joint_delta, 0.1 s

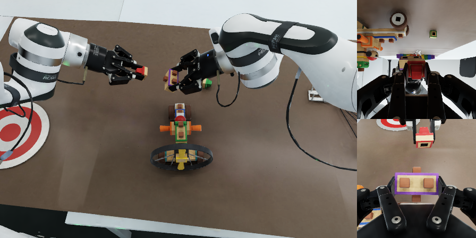R joints -4 23 39 -108 61 140 -107, 523 87 159, -8 83 -55, 100 9 -1, 64. L joints -20 0 10 -130 -72 116 -57, 529 186 176, 10 -86 -49, 99 11 1, 31. Camera -7 8 859, 49 6 -87, 10 -99 -1

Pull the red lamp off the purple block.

R502314496409423444635460 L500500500500500500500470
